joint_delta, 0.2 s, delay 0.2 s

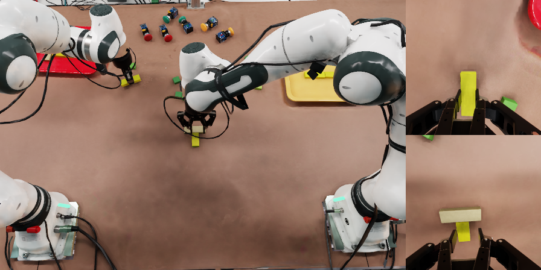R joints 37 35 22 -105 2 129 56, 277 6 47, -29 -2 -96, -1 -100 2, 44. L joints -34 29 10 -118 -8 146 -129, 534 288 24, -1 0 -100, 93 36 -1, 27. Camera -179 -14 1016, 41 0 -91, -2 -100 -1

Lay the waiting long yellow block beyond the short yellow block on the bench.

R472452462467498511540501 L446417487419537504525473
